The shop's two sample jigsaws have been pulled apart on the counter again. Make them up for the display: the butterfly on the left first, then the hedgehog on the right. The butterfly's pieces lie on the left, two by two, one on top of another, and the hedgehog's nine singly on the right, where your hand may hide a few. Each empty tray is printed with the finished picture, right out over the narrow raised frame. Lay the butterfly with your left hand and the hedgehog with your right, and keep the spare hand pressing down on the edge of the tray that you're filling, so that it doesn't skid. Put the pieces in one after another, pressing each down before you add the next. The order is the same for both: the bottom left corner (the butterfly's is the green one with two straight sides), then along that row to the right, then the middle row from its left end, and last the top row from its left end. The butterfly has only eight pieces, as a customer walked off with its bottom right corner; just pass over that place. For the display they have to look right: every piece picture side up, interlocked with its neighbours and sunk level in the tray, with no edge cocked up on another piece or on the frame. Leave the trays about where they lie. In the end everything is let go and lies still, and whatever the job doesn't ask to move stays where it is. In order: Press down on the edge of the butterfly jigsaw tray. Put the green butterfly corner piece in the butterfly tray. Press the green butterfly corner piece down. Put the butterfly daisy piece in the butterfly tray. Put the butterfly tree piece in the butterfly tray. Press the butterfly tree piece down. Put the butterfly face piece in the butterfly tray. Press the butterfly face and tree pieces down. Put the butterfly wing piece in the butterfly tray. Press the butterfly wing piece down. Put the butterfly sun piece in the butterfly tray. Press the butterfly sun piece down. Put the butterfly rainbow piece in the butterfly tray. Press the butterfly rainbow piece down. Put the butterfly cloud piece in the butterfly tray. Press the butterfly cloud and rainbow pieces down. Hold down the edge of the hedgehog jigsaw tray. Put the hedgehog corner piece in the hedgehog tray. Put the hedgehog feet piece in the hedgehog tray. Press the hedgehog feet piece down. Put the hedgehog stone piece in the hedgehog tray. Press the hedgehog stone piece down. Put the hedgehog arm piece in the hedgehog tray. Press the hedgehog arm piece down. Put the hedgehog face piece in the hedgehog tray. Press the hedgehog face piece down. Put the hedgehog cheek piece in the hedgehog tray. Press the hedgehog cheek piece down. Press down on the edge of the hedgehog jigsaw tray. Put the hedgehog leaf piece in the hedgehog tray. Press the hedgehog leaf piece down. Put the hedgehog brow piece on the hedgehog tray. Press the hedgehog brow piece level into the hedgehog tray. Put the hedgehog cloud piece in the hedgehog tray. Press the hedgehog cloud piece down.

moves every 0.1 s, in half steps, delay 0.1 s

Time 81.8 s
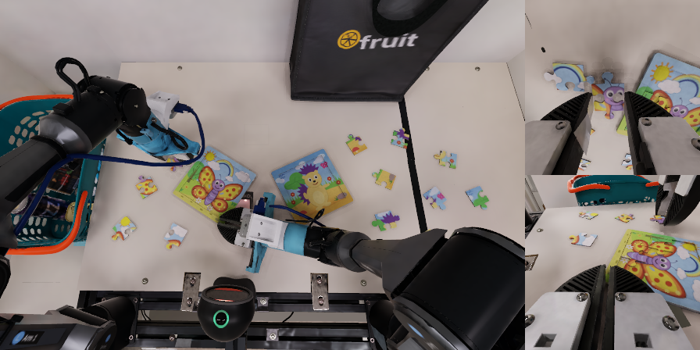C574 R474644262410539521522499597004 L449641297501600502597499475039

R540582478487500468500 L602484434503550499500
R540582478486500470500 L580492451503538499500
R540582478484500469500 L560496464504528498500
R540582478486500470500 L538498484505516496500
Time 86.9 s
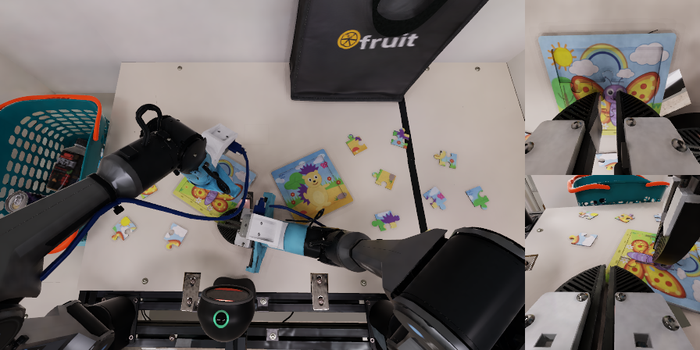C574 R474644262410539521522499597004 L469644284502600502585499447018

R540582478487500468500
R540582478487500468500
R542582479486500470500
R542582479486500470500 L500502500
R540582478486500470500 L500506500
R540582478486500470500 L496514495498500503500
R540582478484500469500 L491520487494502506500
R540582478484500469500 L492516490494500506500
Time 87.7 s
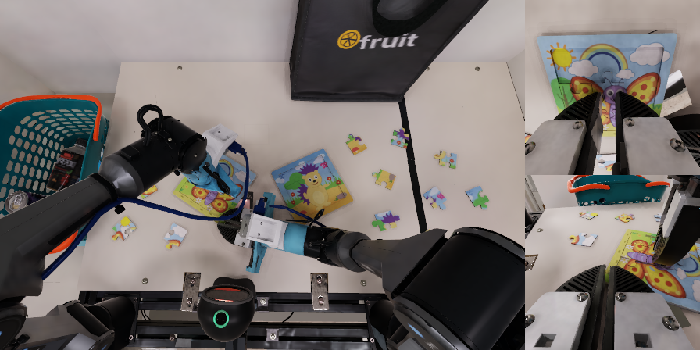C574 R474644262410539521522499597004 L469645284502600502585499447017

R540582478487500468500 L492516490495500504500
R540582478487500468500 L492516490495500504500
R540582478487500468500 L492516490495500504500
R540582478487500468500 L492516490495500504500
R542582479486500470500 L492516490495500504500
R542582479486500470500 L492514490495500504500
R540582478486500470500 L492514490495500504500
R540582478486500470500 L492514490495500504500
R540582478486500470500 L492514490495500504500
R540582478484500469500 L496504495499500502500
R540582478486500470500 L502492501502500501500
R540582478487500468500 L500484500
R540582478487500468500 L500476500
R540582478486500470500 L481464500500488500536
R540582478486500470500 L466450502501476498536
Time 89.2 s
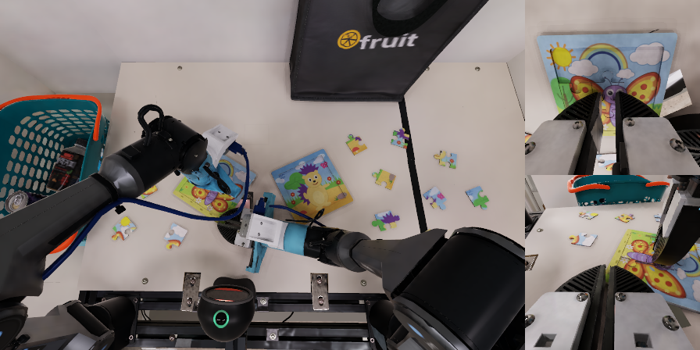C574 R474644262410539521522499597004 L469644283501600501585499447023

R540582478487500468500 L428448502503448499522
R540582478486500470500 L396454501503424499500
R540582478484500469500 L367472497501404498500
R540582478486500470500 L352484495500394500500
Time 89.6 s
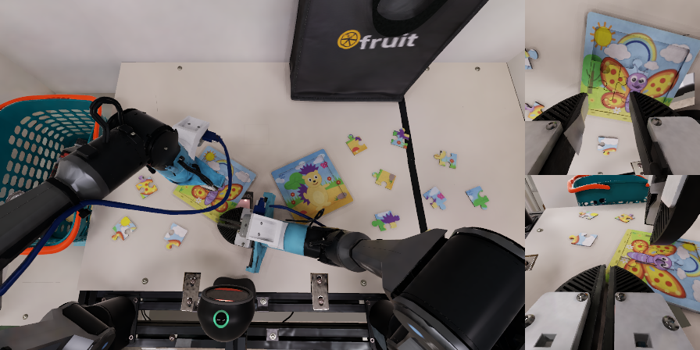C574 R474644262410539521522499597004 L458639283502600502597499475052

R540582478487500468500 L356496497500396500500
R540582478487500468500 L365504498503402499500
R540582478486500470500 L397510502504426500500
R540582478486500470500 L427512507506448501500
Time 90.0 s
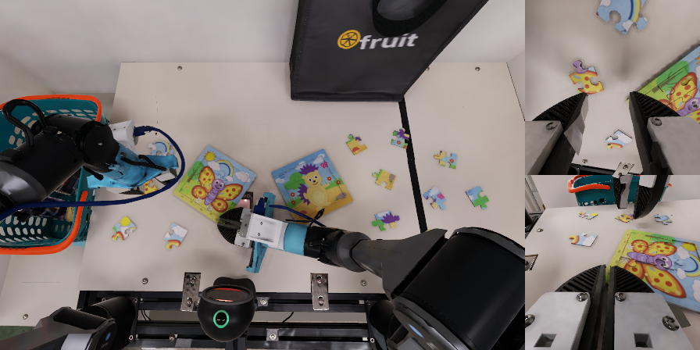C574 R474644262410539521522499597004 L435640281500600499595500532052

R540582478486500470500 L459510510506470501500
R540582478486500470500 L476508508506484501500
R540582478486500470500 L487504509506492501500
R540582478486500470500 L491500506
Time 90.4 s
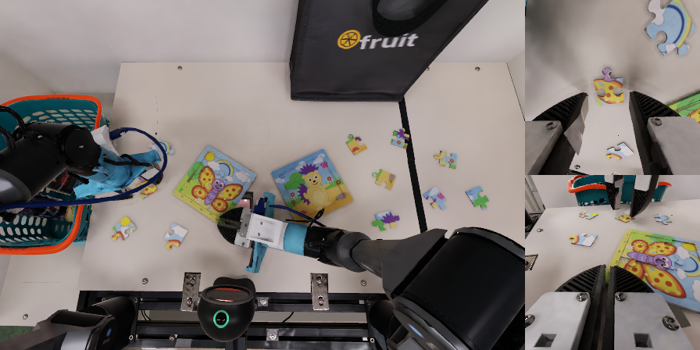C574 R474644262410539521522499597004 L428642281500600501587500549052

R540582478486500470500 L494496506
R540582478484500469500 L493496503
R540582478484500469500 L493496503
R540582478487500468500 L494494506
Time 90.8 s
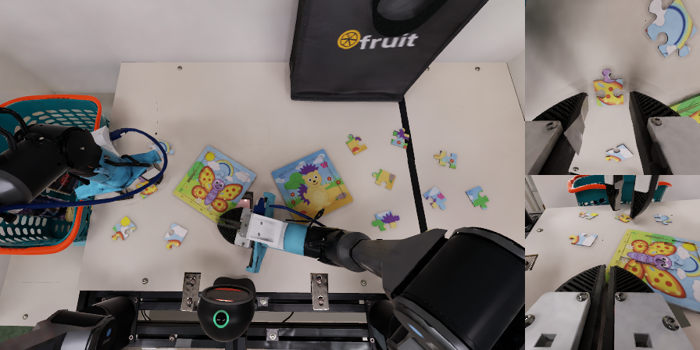C574 R474644262410539521522499597004 L428643281500600501587500549052

R540582478487500468500 L495494504
R540582478487500468500 L497494505
R540582478487500468500 L498494503
R542582479486500470500 L500494504
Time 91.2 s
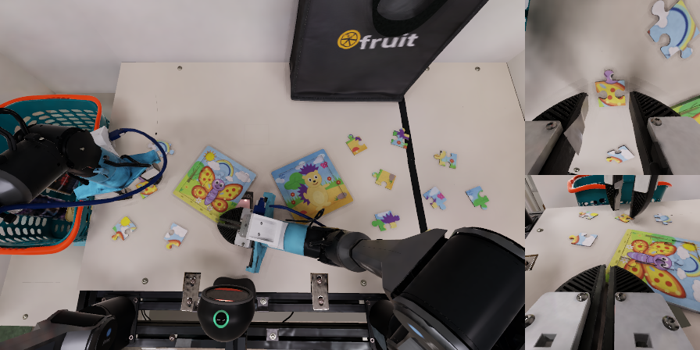C574 R474644262410539521522499597004 L427643282499600502587500550052

R542582479486500470500 L501496503
R540582478484500469500
R540582478484500469500
R540582478487500468500
R540582478487500468500
R540582478487500468500 L502502501500498500500
R542582479487500468500 L503504502500494500500
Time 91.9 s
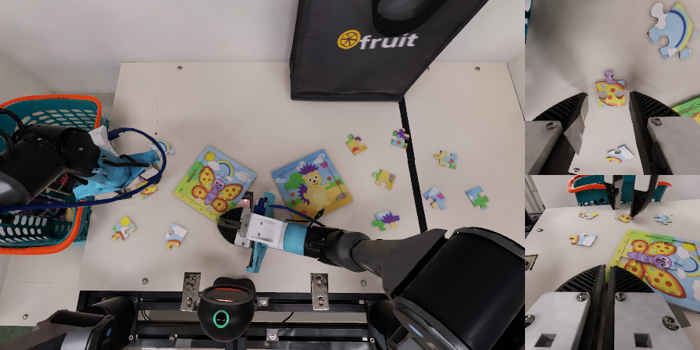C574 R474644262410539521522499597004 L427643282499600502587500550052

R542582479486500470500 L503508502500490500500
R540582478486500470500 L504512500498490499500
R540582478486500470500 L506516499498492499500
R540582478486500470500 L505522496
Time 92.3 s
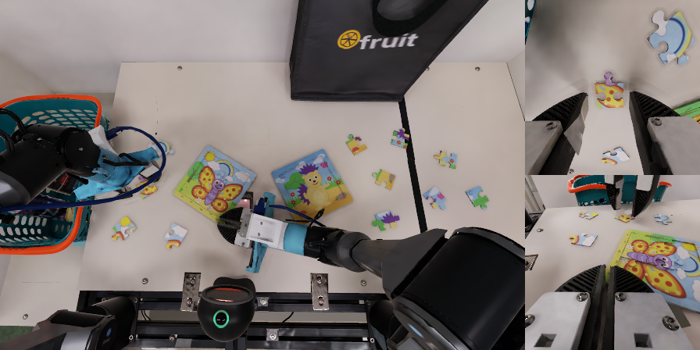C574 R474644262410539521522499597004 L427643283499600504584499554052

R540582478486500470500 L503526495
R540582478484500469500 L504528490
R540582478484500469500 L504522490
R540582478487500468500 L504518490
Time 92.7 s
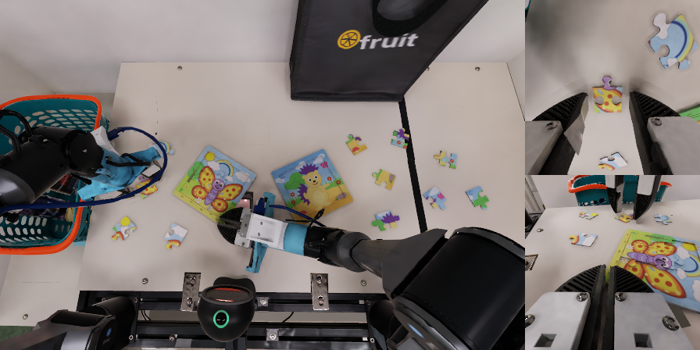C574 R474644262410539521522499597004 L427645283499600505583498556052

R540582478487500468500 L504514490
R540582478487500468500 L504512490
R540582478487500468500 L504512490
R542582479487500468500 L503512488
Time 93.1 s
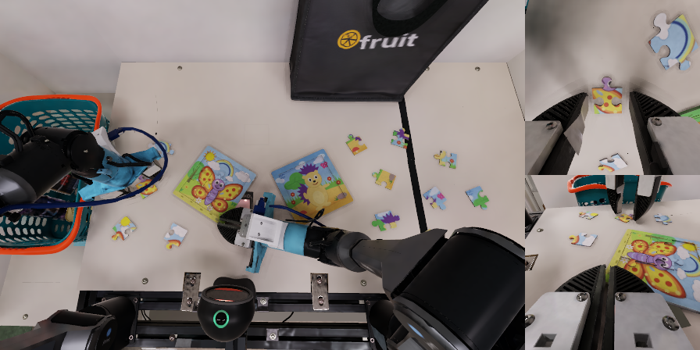C574 R474644262410539521522499597004 L428645284499600505583498556052

R542582479486500470500 L504510490
R542582479484500469500 L501506494
R540582478486500470500 L502504497
R540582478487500468500 L501502498
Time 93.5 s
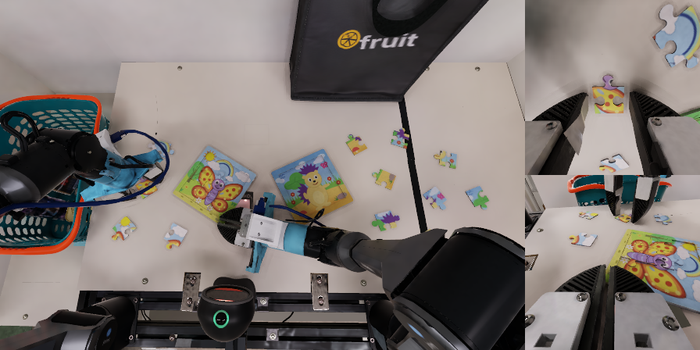C574 R474644262410539521522499597004 L428646282499600503583499555052

R540582478487500468500
R540582478486500470500 L501500498500500500481
R540582478486500470500 L501500498500500500481
R540582478486500470500 L501502498500500500490
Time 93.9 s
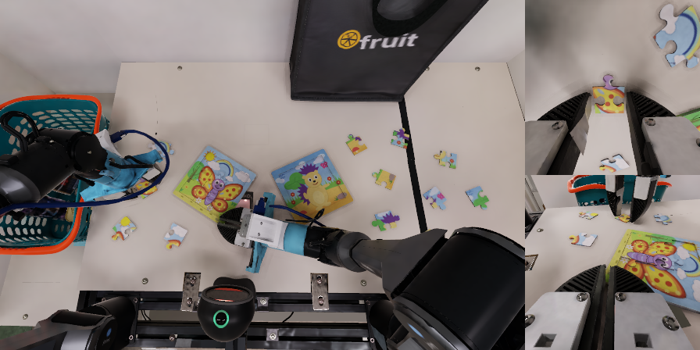C574 R474644262410539521522499597004 L428646282499600503583500555041

R540582478486500470500 L500502500500500500495
R540582478484500469500 L500502500500500500495
R540582478484500469500 L500500500500500500495
R540582478487500468500 L500492500500500500505
R540582478487500468500 L500486500
R540582478487500468500 L515472498500496500500
R540582478487500468500 L530460497500494500500
R542582479486500470500 L560454498501486498500
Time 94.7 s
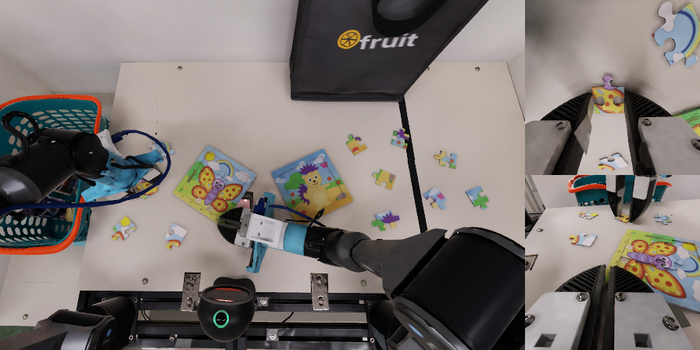C574 R474644262410539521522499597004 L429646282499600502583500556039

R542582479486500470500 L584454498501478498500
R540582478484500469500 L610460498501470498500
R540582478486500470500 L625466496501466498500
R540582478487500468500 L631476495499464497500
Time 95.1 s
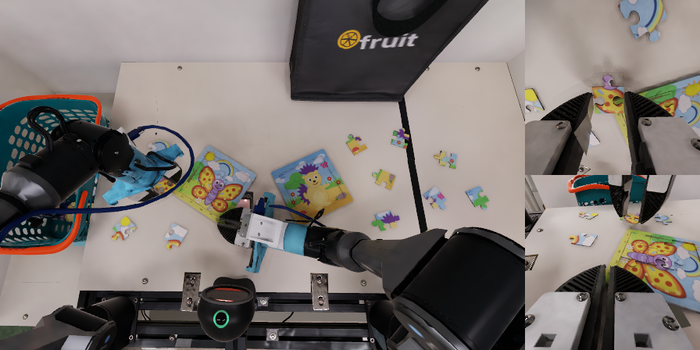C574 R474644262410539521522499597004 L445640281499600503576498565039

R540582478487500468500 L632484493498464499500
R540582478486500470500 L620490493497466501500
R540582478486500470500 L610494493497468501500
R540582478486500470500 L580500496497474501500
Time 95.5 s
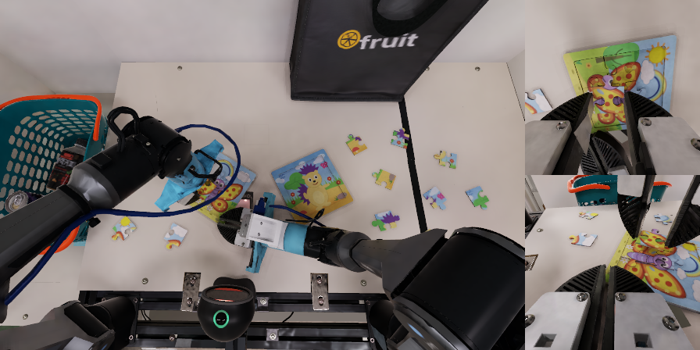C574 R474644262410539521522499597004 L467639280500600503563498578039

R540582478486500470500 L556504497499480502500
R540582478484500469500 L530506497499488502500
R540582478484500469500 L515506498
R540582478487500468500 L507506500
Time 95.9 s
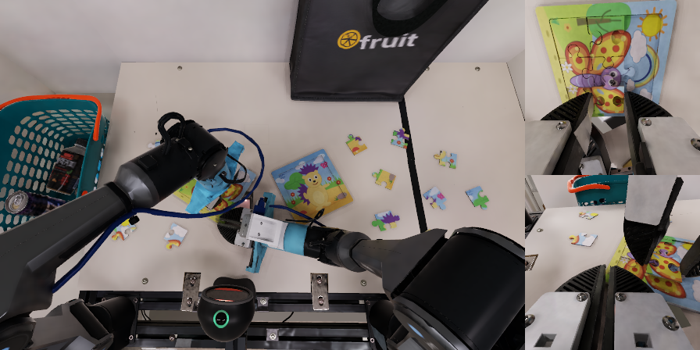C574 R474644262410539521522499597004 L477642279499600501554500584039

R540582478487500468500 L505506503
R540582478487500468500 L504502505
R542582479487500468500
R542582479486500470500
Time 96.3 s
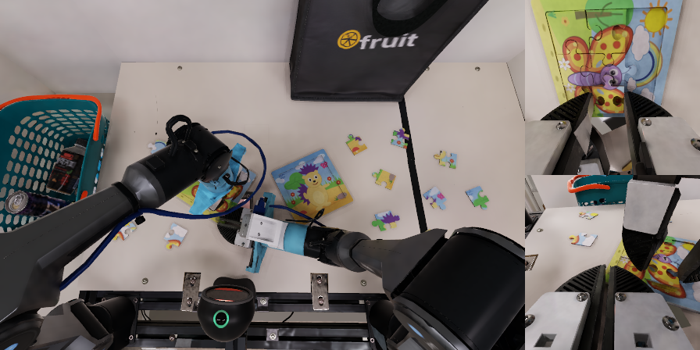C574 R474644262410539521522499597004 L477643279498600501554500584039

R540582478486500470500 L499496502
R540582478486500470500 L499496502
R540582478486500470500 L499496502
R540582478484500469500 L498496503
R540582478484500469500 L498496503
R540582478487500468500 L501498503
R540582478487500468500 L501498503
R540582478487500468500 L501498503
R540582478486500470500
R542582479486500470500
R540582478487500468500 L502502501
R540582478487500468500 L506504499
R540582478486500470500 L504506498
R542582479484500469500 L505510496
R540582478484500469500 L503508495
R540582478487500468500 L500508496
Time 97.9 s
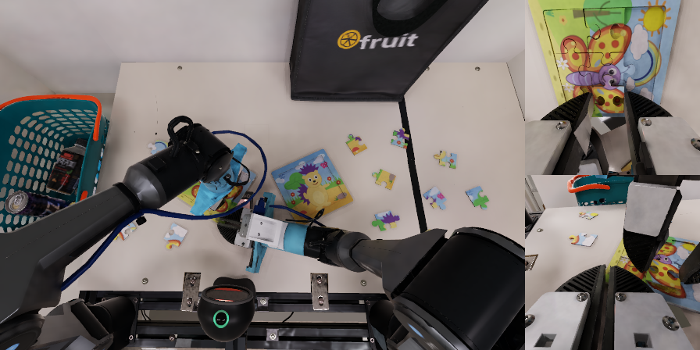C574 R474644262410539521522499597004 L478643279498600502554499584039

R540582478487500468500 L499508494
R540582478487500468500 L499508494
R540582478487500468500 L499508494
R542582479486500470500 L499508494
R542582479486500470500 L498506496
R540582478484500469500 L498506496
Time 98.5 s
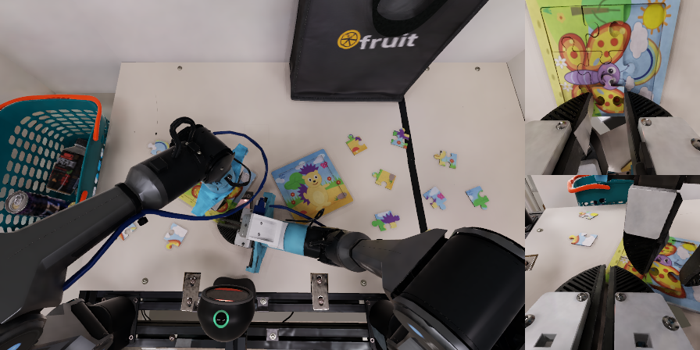C574 R474644262410539521522499597004 L478644279498600502554499584039

R540582478486500470500 L498504496
R540582478487500468500
R540582478487500468500
R540582478486500470500
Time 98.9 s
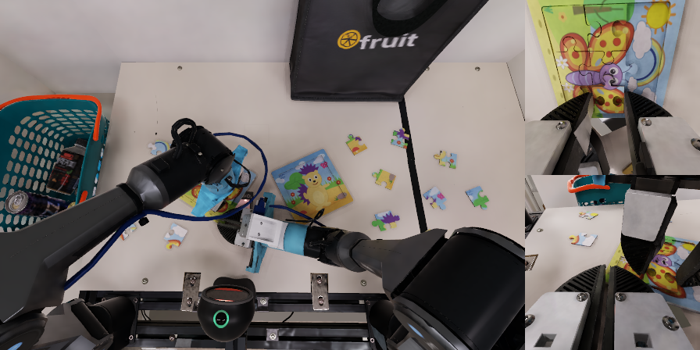C574 R474644262410539521522499597004 L478644278498600501554500584039

R540582478486500470500
R540582478486500470500 L495490504
R540582478486500470500 L492482509
R540582478486500470500 L493484507
R540582478486500470500 L497486508
R540582478484500469500 L500490504
R540582478484500469500 L501494503
R540582478487500468500 L503496502
R540582478487500468500 L503498502
R540582478487500468500 L503500502
R540582478487500468500 L504502500
R542582479486500470500
R542582479486500470500
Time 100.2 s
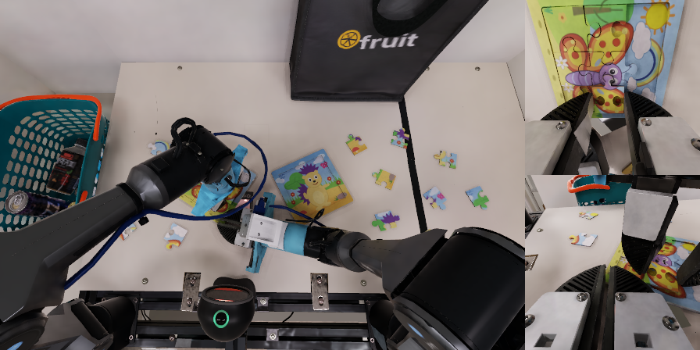C574 R474644262410539521522499597004 L478644278498600501554500584039

R540582478486500470500
R540582478486500470500
R540582478486500470500
R540582478484500469500
R540582478484500469500
R540582478487500468500
R540582478487500468500
R540582478487500468500
R540582478486500470500 L500500500500500500514
R542582479486500470500 L500500500500500500508
R540582478487500468500
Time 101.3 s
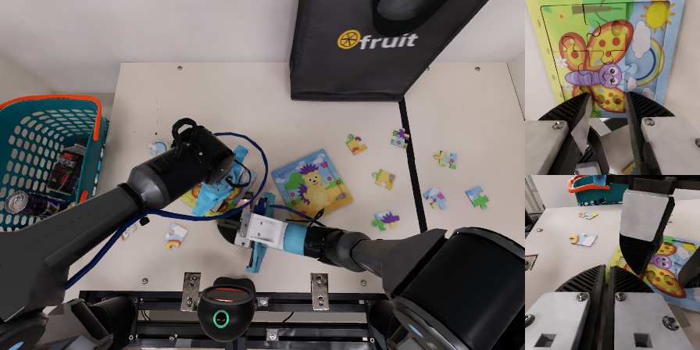C574 R474644262410539521522499597004 L478644278498600501554500584046

R540582478487500468500
R540582478484500469500
R540582478484500469500
R542582479487500468500
R540582478487500468500 L503500499500500500470
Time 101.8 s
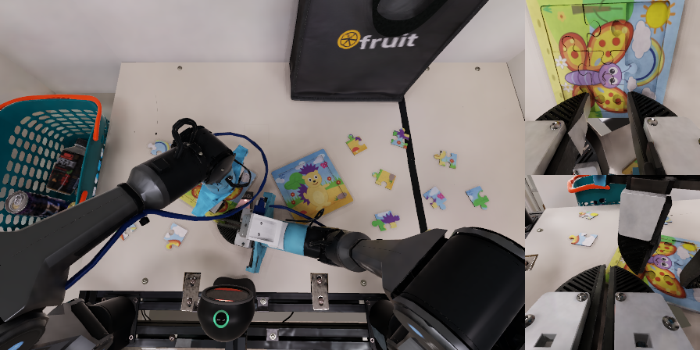C574 R474644262410539521522499597004 L478644278498600501554500584047

R540582478487500468500 L504500498500500500470
R540582478486500470500 L504502498500500500483
R542582479486500470500 L503504499
R540582478487500468500 L499512494497500501500
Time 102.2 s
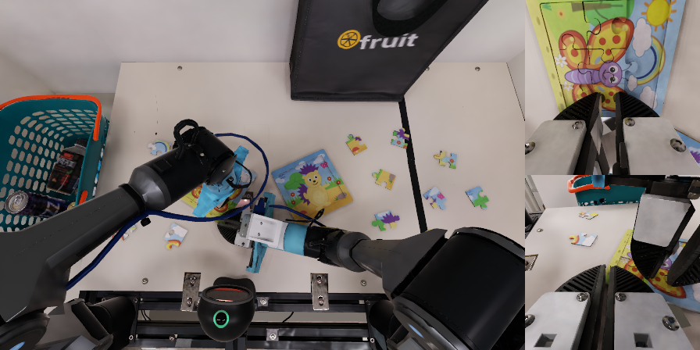C574 R474644262410539521522499597004 L479645278498600501554500584017

R540582478487500468500 L494518491495500504500
R540582478484500469500 L494516491495500504500
R542582479484500469500 L494516491
R540582478487500468500 L494516491
R540582478487500468500 L494516491
R540582478487500468500 L494516491
R542582479487500468500 L494516491
R542582479486500470500 L494514491
R540582478486500470500 L494514491
R540582478484500469500 L494514491
R540582478486500470500 L494514491
R540582478487500468500 L498504496497500501500
R540582478487500468500 L502492501501500498500
R540582478486500470500 L502484501
R540582478486500470500 L500476500
R540582478486500470500 L488466497501512498536
R540582478486500470500 L476458492501522498536
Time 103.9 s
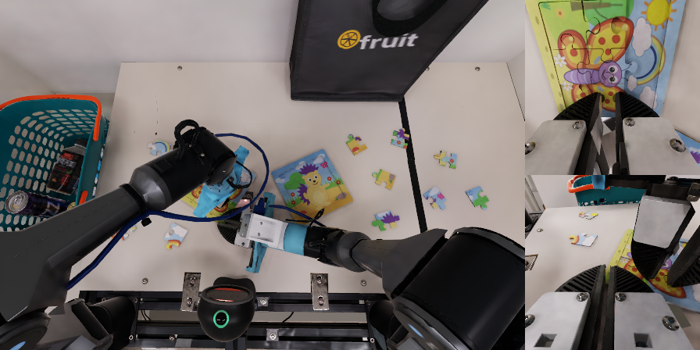C574 R474644262410539521522499597004 L479644278498600501554500584023

R540582478486500470500 L443456481503548499522
R540582478484500469500 L414462472502568501500
R540582478484500469500 L384470463502590501500
R540582478487500468500 L371476462503606502500
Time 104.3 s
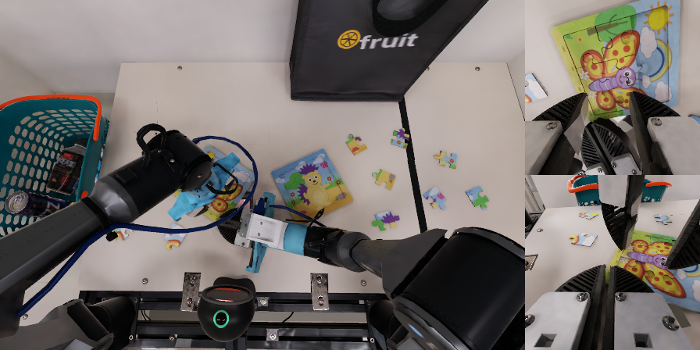C574 R474644262410539521522499597004 L469640274498600501575500566052

R540582478487500468500 L360482460504618500500
R540582478487500468500 L358488459506624499500
R540582478486500470500 L359494461506624499500
R542582479486500470500 L365498463506622499500
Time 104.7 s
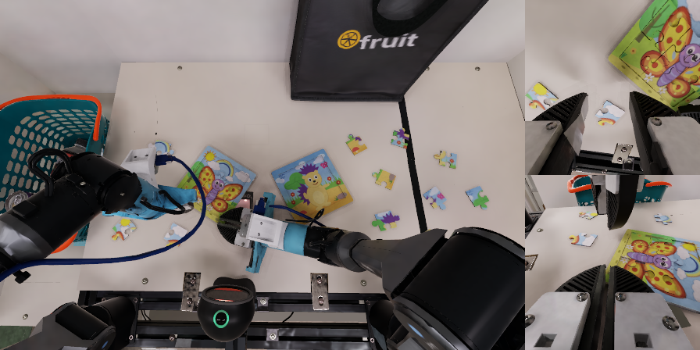C574 R474644262410539521522499597004 L443638266498600500600502508052

R540582478486500470500 L382506466506610499500
R540582478486500470500 L395510472506600499500
R540582478486500470500 L426512482507574497500
R540582478486500470500 L450512493507552497500
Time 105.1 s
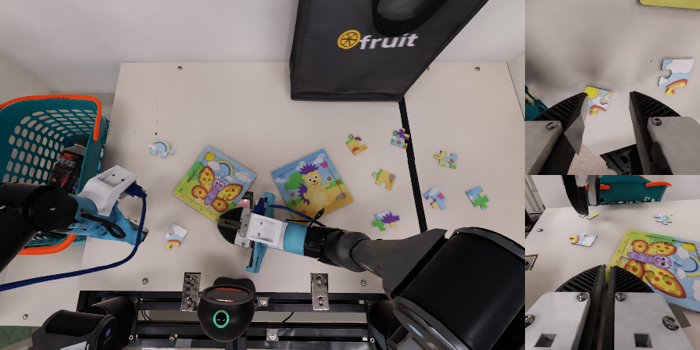C574 R474644262410539521522499597004 L423641259500600499587500450052

R540582478486500470500 L476508501507528497500
R540582478484500469500 L490506505507514497500
R540582478484500469500 L497500508507506497500
R540582478487500468500 L502498508506502499500
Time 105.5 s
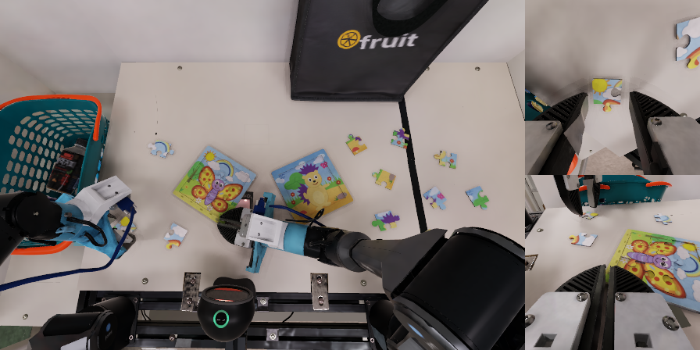C574 R474644262410539521522499597004 L418643257501600500576499436052

R540582478487500468500 L503496507
R540582478487500468500 L503494507
R540582478487500468500 L501494506
R542582479486500470500 L503494507
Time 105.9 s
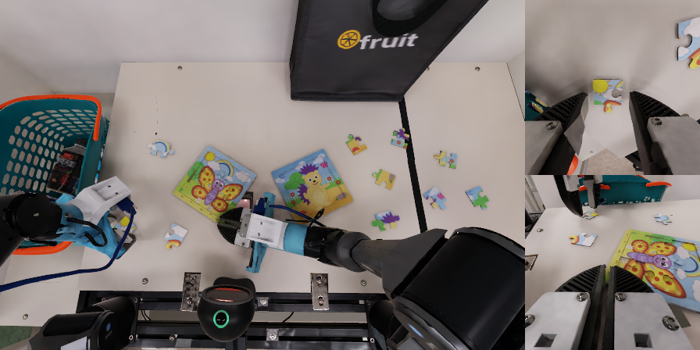C574 R474644262410539521522499597004 L418643258501600500576499435052

R542582479484500469500 L501494506
R540582478484500469500 L501494506
R540582478487500468500 L501496506
R540582478487500468500 L501496506
R540582478487500468500 L501498503
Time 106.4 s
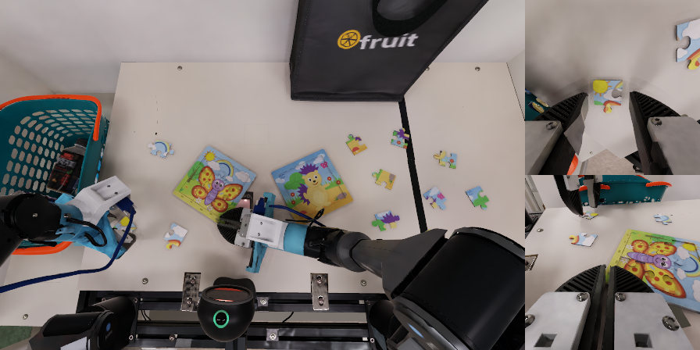C574 R474644262410539521522499597004 L418643258502600501576500435052

R542582479486500470500 L501498503
R542582479486500470500
R540582478486500470500
R540582478486500470500
R540582478486500470500 L498510503501506498500
R540582478484500469500 L499520506501512498500
R540582478484500469500 L498524503500510500500
R540582478487500468500 L499526494
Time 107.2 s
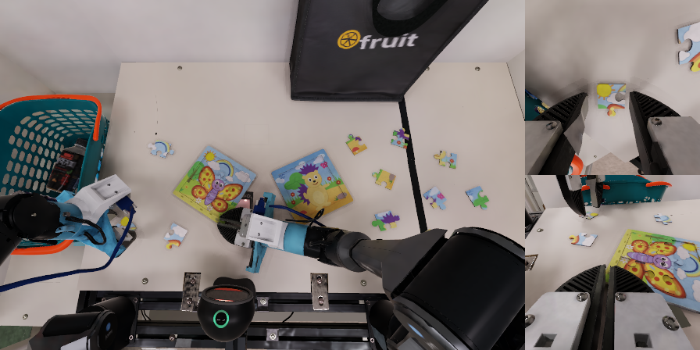C574 R474644262410539521522499597004 L418643260502600504574501432052

R540582478487500468500 L500520488
R540582478487500468500 L501516487
R540582478486500470500 L501512487
R542582479486500470500 L500512486
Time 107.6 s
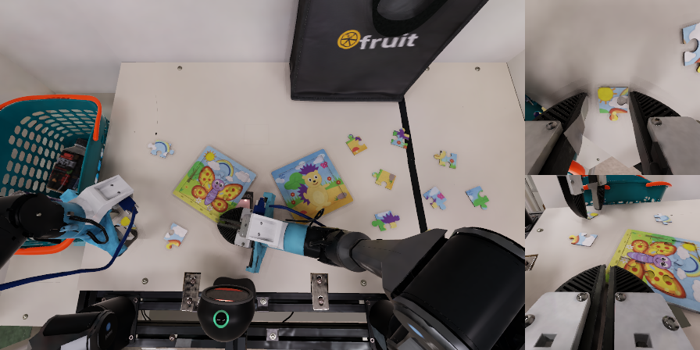C574 R474644262410539521522499597004 L418645260502600505573502431052

R542582479487500468500 L499512487
R540582478486500470500 L499512487
R540582478486500470500 L499508490
R540582478484500469500 L500506493
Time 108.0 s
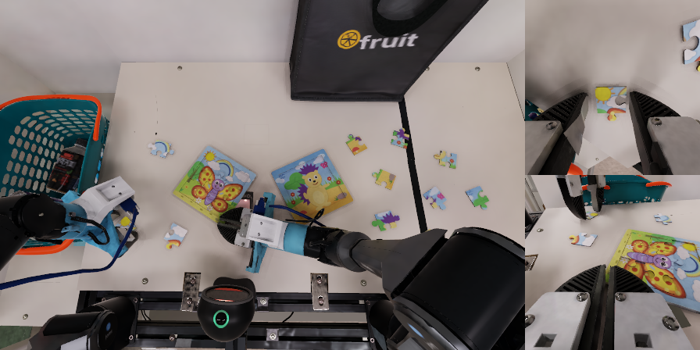C574 R474644262410539521522499597004 L418646259502600503573501431052

R540582478484500469500 L499502497
R540582478487500468500
R540582478487500468500
R540582478487500468500
R540582478486500470500 L500500500500500500481
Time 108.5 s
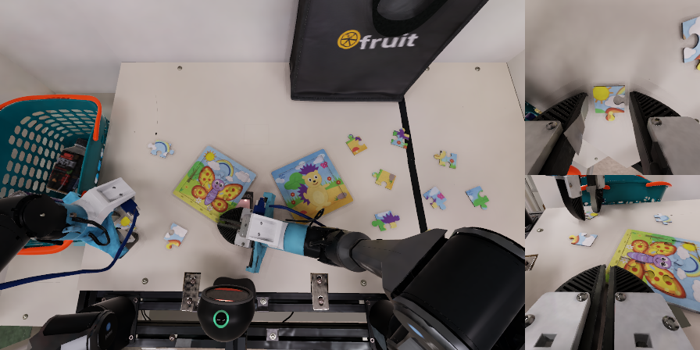C574 R474644262410539521522499597004 L418646259502600502573500431052

R542582479486500470500 L500500500500500500481
R540582478486500470500 L500500500500500500490
R540582478486500470500 L500500500500500500495
R540582478486500470500 L500500500500500500495
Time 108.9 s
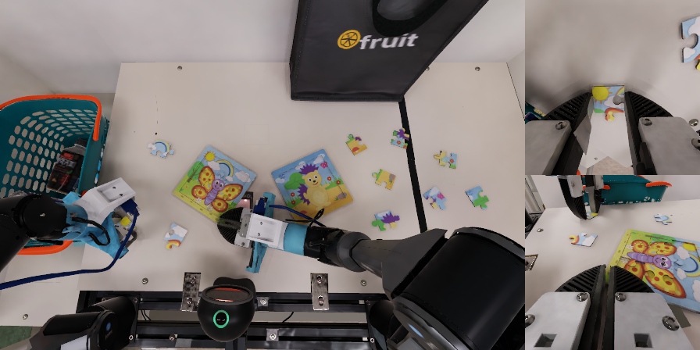C574 R474644262410539521522499597004 L418646259503600502573500431039

R540582478486500470500 L500500500500500500495
R540582478484500469500 L500492500500500500505
R540582478484500469500 L500484500
R540582478487500468500 L511474509
R540582478487500468500 L521462520503498499500
R540582478487500468500 L546458540503494499500
R542582479486500470500 L564460556501492498500
R542582479486500470500 L585466575500488500500
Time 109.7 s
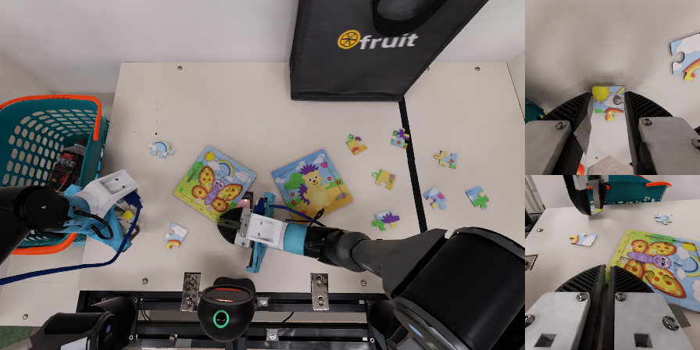C574 R474644262410539521522499597004 L422642263503600503573500432039

R540582478486500470500 L599474583498486499500
R540582478486500470500 L611480591498484499500
R540582478486500470500 L615482595498484499500
R540582478486500470500 L613486594498484499500
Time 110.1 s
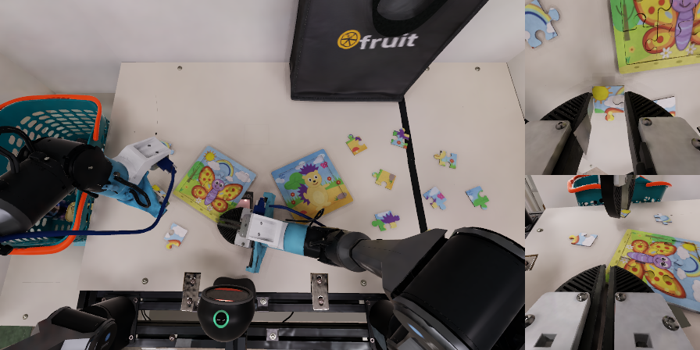C574 R474644262410539521522499597004 L439639278503600503578500437039

R540582478484500469500 L610490592498484499500
R540582478484500469500 L598494580499486502500
R540582478487500468500 L588498571499488502500
R540582478487500468500 L564500549499490502500
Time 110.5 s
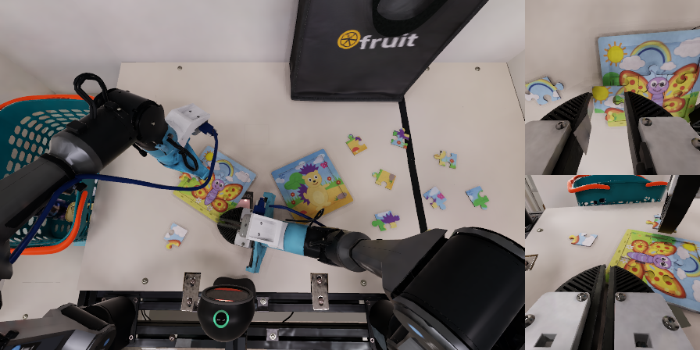C574 R474644262410539521522499597004 L457639294503600503582499443039

R540582478487500468500 L544504535499492502500
R540582478486500470500 L525504516
R542582479486500470500 L516506505
R540582478487500468500 L511506497
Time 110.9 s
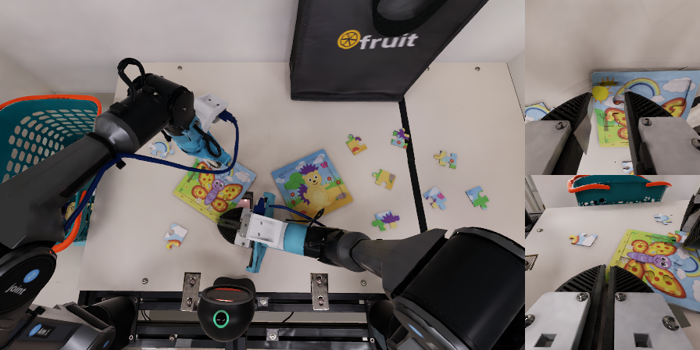C574 R474644262410539521522499597004 L464642300502600502584500446039

R540582478486500470500 L510504499
R540582478486500470500 L507500497
R540582478484500469500 L506498499
R540582478484500469500 L504496500
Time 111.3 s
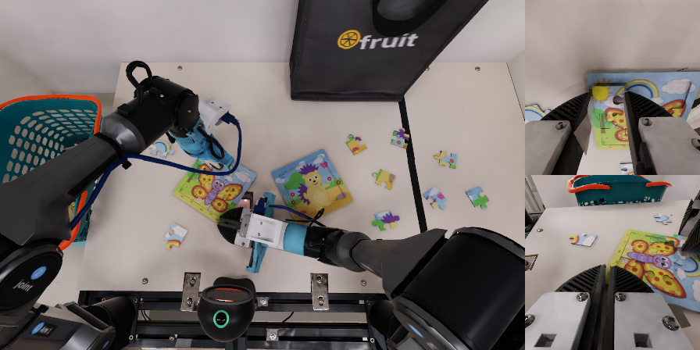C574 R474644262410539521522499597004 L465643299501600501584499446039

R540582478487500468500 L503496499
R540582478487500468500 L503496499
R540582478487500468500 L503496499
R542582479486500470500 L502496501
R542582479486500470500 L502496501
R540582478486500470500
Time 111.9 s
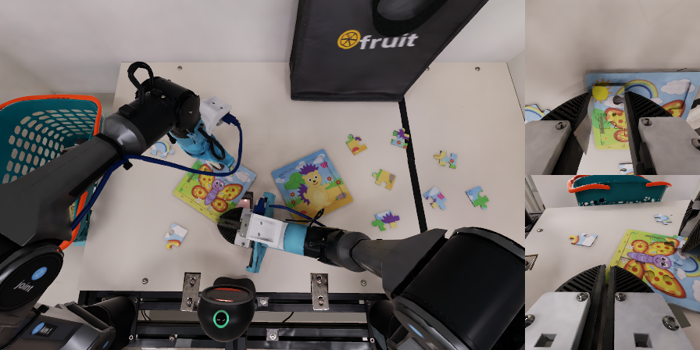C574 R474644262410539521522499597004 L466643299501600501584500447039

R540582478486500470500
R540582478486500470500
R540582478484500469500
R540582478486500470500
R540582478487500468500 L502500501
R540582478487500468500 L504504500
R540582478486500470500 L506506499
R540582478486500470500 L504506498
R540582478484500469500 L502506497
R540582478486500470500 L499506497
